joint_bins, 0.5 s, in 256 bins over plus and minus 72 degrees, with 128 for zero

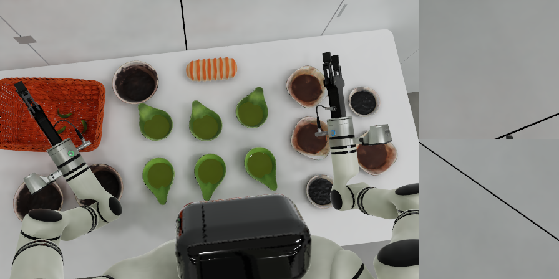R joints 19 102 0 44 -79 -91 41, 435 -306 213, 98 3 22, 19 -59 -79, 56. L joints -26 -112 3 -38 46 106 -54, 415 388 251, 84 42 35, -18 -39 90, 60. Camera 98 12 1032, 21 -2 -98, -10 -99 0

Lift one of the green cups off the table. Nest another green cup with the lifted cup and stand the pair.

148 84 131 231 172 163 64 122 132 157 169 55 150 137 158 199
